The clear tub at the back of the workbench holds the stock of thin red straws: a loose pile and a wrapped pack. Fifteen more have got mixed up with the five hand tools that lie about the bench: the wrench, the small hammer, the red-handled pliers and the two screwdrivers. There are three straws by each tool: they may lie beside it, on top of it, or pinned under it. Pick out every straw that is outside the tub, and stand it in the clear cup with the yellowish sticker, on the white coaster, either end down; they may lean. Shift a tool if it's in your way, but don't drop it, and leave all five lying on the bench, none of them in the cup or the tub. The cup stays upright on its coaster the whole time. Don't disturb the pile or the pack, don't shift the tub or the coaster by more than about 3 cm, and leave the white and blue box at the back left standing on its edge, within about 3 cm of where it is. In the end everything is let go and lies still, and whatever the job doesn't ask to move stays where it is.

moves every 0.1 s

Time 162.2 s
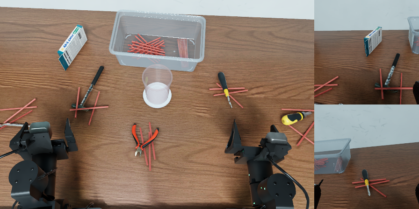C566 R562666313502506600599511498100 L428667314485518597599507514101

R503500502498498497500 L502500503497502502500
R506501505495496495500 L504501505495504503500
R509501509491491490490 L508501510490508506489
R507496511489486486489 L513495513489512509489
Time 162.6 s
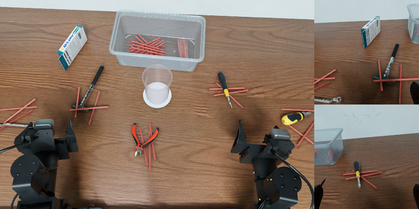C566 R568671315504517598600507495093 L429671315488528595599510510093

R506489514489479482485 L517492517486517513484
R505487517488475479490 L519491520485520515489
R507489519488472476486 L520493522484522516485
R508490520488471474490 L521495522484523516489
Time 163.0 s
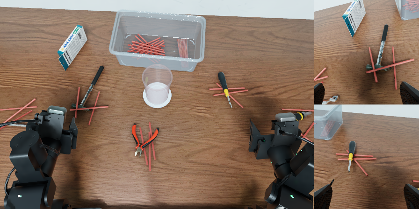C566 R574674319491541591599495512074 L433674320498548587597522489072

R512490521489471473486 L521498522483524516484
R516491522491472472491 L521499522483524516489
R520492523492474471486 L519499523484524516485
R523496523491475471490 L518499523484524516489
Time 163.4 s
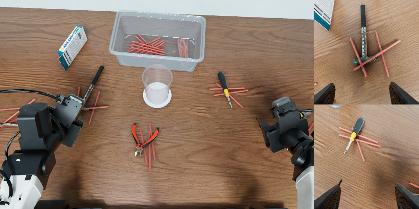C566 R578677324478563575590483540056 L439679325508570571587529461052

R526497523490476470486 L517500523484524516485
R529500524489477470490 L517501524484524516489
R531504523487478470486 L515503524484523516485
R530506523486478470490 L513502526485522516489
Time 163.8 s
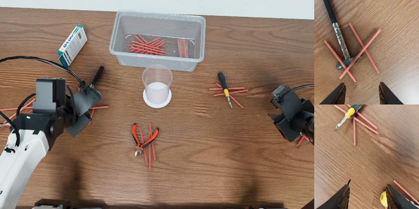C566 R586680329480580556573475563037 L445684329512588547570526434031

R530508522485478471486 L512497529488521516490
R531508522485478471490 L512492533490521516495
R533506525485479471494 L512488535491521515500
R534503527486479471500 L511489536491521515500
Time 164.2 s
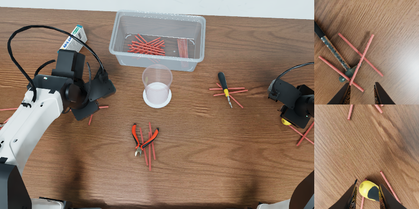C566 R593685334491593535551474582024 L449684336506596528551521416024

R535502528486480471500 L511494533489521515500
R536502527485481471500 L511499531488520515500
R535505526484481471500 L510504527489519514500
R534507524483481471500 L509507524490517513500
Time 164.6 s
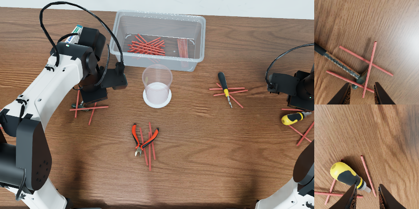C566 R602687342510598518527480594024 L453686343496599511531511406024

R530509519483483474500 L506506519492514510500
R527508516484485476500 L504505516494511508500
R522505513488488480500 L502501512498507505500
R518503511490490484500 L501499510500505503500
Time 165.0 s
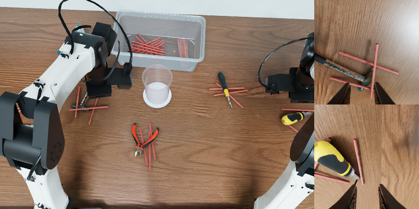C566 R609691346527596505510492599024 L455688346490599503521506402024

R511507501491493490500 L499513499495503503500
R505512492491496495500 L497529489490503504500
R502510493493497497500 L498528490490502504500
R500510494495498498500 L498519492493502503500
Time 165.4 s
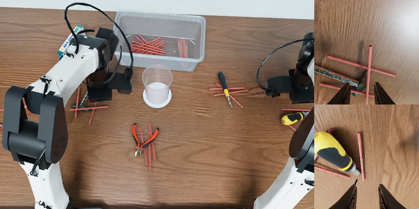C566 R610693345531595501507497600024 L454694344487599497521499402024

R500508496496498499500 L500508498497502502500
R499508497496499499500 L500504498498502501500
R499506499497499499500 L500504498498502501500
R500506499497499499500 L500504498498502501500
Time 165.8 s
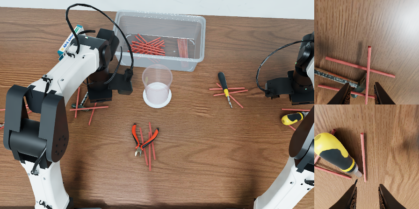C566 R610694344532595499506499600024 L454694344487599496520499402024

R500505500 L500504499
R500503500 L500503499
L500502500
R500498501
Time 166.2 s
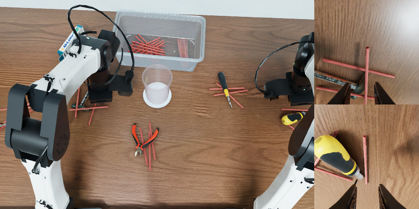C566 R610695344532595497506501600024 L454695343486599494519497402024

R500498501
R501498502
R501498502
R501498502
R501498502
R501498502
R500498502
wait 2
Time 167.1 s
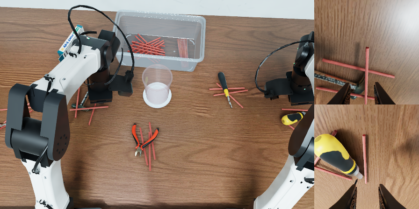C566 R610695344532595497505501600024 L454695343486599494519497402024

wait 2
L503507500501501499500
L507515499501502498500
L506526497501502497500
L504533495499503497500
L501531493498502498500
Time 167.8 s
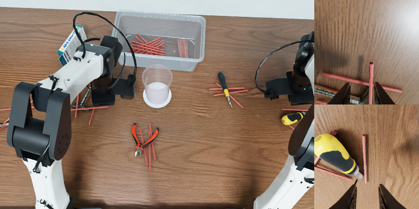C566 R610695344532595497505501600024 L455702344487599498516500401024

L500526492497501498500
L501519491498500498500
L501515492
L501511493
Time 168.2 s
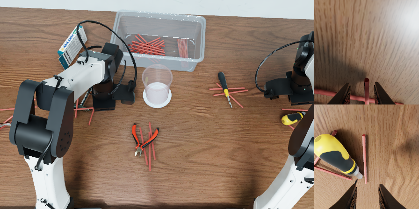C566 R610695344532595497505501600024 L455708343486599497516499401024

L501507494
L502505496
L502505496
L502504496
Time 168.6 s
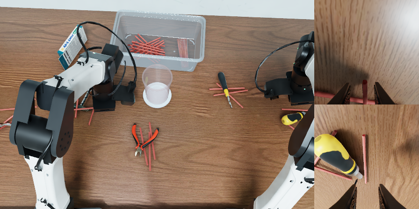C566 R610695344532595497505501600024 L455708342486599497516499401024

L502504496
L502503497
L501502498
hold
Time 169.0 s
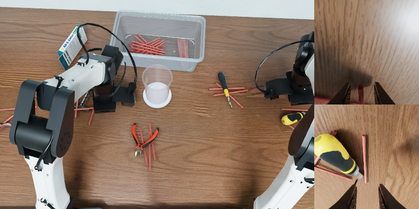C566 R610695344532595497505501600024 L455709341488599496516498401024

hold
hold
hold
hold
L500499501500500500476
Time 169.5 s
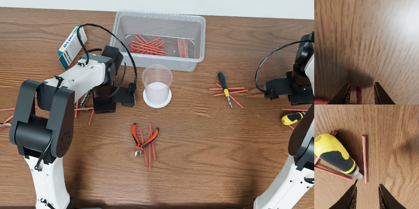C566 R610695344532595497505501600024 L455710341488599495516497401015

L500499501500500500476
L500499501500500500494
hold
hold
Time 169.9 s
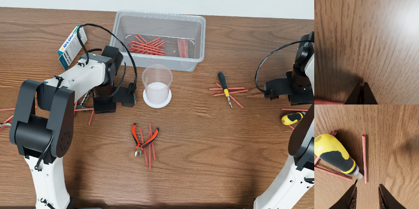C566 R610695344532595497505501600024 L455710341488599495516497401004

hold
L502481509504500499497
L504463518508500498497
L504451519509500498497
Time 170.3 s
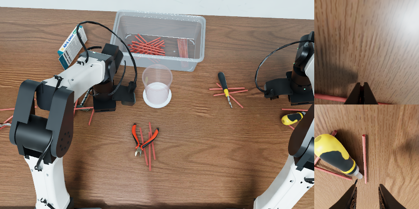C566 R610695344532595497505501600024 L455706342488599495516497401004

L503444516509500498497
L500440509509500497497
L498439507509500496497
L499435504509499492497
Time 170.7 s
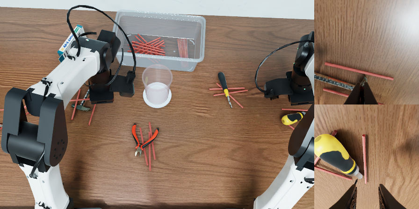C566 R610695344532595497505501600024 L456692343490600498515499401004

L499431503509497488497
L505428504511494481497
L513427506513493475497
L525430508513492471497
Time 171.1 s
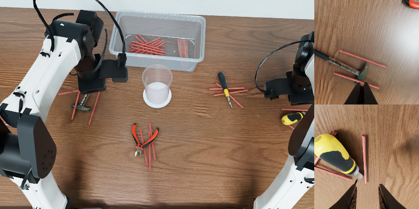C566 R610695344532595497505501600024 L457673343508600504521503402004

L535433509512491469497
L546437512513490468497
L552438514513488467497
L558441516513488466497
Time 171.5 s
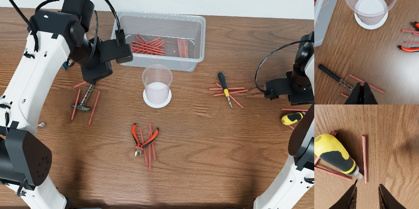C566 R610695344532595497505501600024 L469659349535592518531506405004

L564443517513488466497
L568451514512489466497
L568461510508489466497
L566477506504489467497
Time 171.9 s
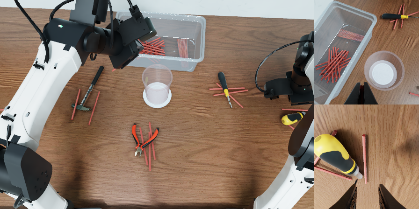C566 R610695344532595497505501600024 L492646359561568540542514410004

L564487506501489467497
L555497503498490471497
L547501502497490474497
L533503501496491480497
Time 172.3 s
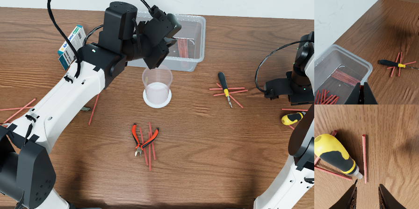C566 R610695344532595497505501600024 L512644362576543548551507414004

L522508502495492485497
L509510503494493492497
L502511503494494496497
L499508503496495499497
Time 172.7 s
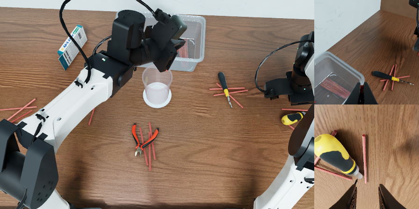C566 R610695344532595497505501600024 L517645362578537550554500416004

L499505502497496499497
L499505502498497500497
L500504502498497500497
L500504501
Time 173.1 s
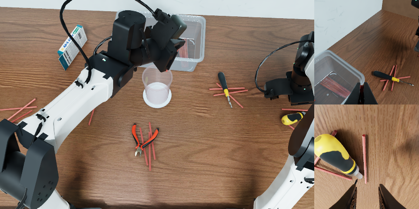C566 R610695344532595497505501600024 L517645362578538551555498417004

L500503501
L499502501
hold
hold
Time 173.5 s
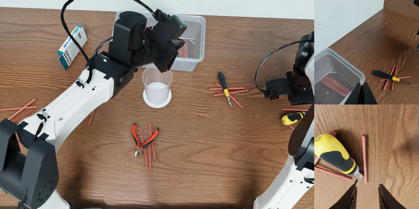C566 R610695344532595497505501600024 L516646362577538551556498417004

hold
R499509499500500500488 L497510498
R496518498500500500488 L494519495
R496531496499500500495 L488534491
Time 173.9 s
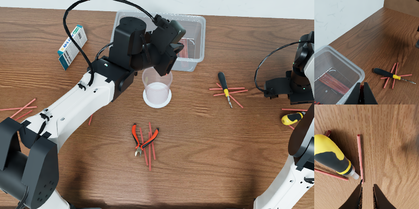C566 R610696345533594500505498600012 L516651361577538551556498417004

R495542491497500501500 L485539490
R496541488496500501500 L483541488
R495537485495501501500 L481539489
R495531486496501501500 L483533490
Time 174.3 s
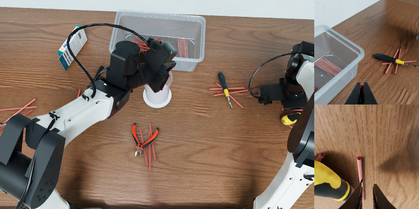C566 R609705345533594500505498600012 L511667358576538553558497419004

R495528487497501501500 L486528491
R496523487496501501500 L490521493501503500497
R497517488496501501500 L492517495501503500497
R497512490497501501500 L495509497501503500497
